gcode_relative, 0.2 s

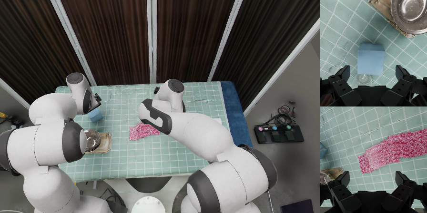R 472 16 201, 5 31 -95, -14 -94 -31, 85. L 526 372 125, 7 9 -99, -70 72 1, 85. Camera -17 -49 1189, 49 2 -87, 8 -100 2

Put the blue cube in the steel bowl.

T1 G91 G1 X0.0 Y0.0 Z0.0 A0.0 B0.0 C0.0 S85.0
T2 G91 G1 X4.4 Y-1.6 Z-0.5 A0.4 B-1.1 C-3.8 S84.9
